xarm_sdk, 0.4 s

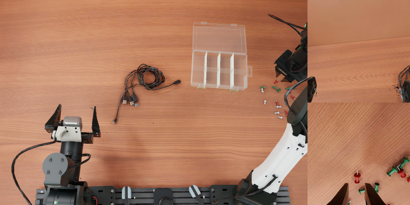R 392 -422 38, -2 0 -100, -74 -67 1, 18. L 244 240 174, 100 -3 -9, -4 -99 -13, 93. Camera 43 19 881, 30 1 -96, -1 -100 -1
right.set_servo_cartesian([391.5, -422.4, 38.5, 179.2, 0.7, -47.8])
right.set_gripper_position(168)
left.set_servo_cartesian([244.2, 239.8, 173.6, -123.9, -80.9, -58.2])
left.set_gripper_position(850)

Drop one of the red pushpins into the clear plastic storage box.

right.set_servo_cartesian([390.4, -419.2, 35.1, 179.5, 1.3, -47.8])
right.set_gripper_position(159)
left.set_servo_cartesian([244.2, 239.8, 173.6, -123.8, -81.0, -58.3])
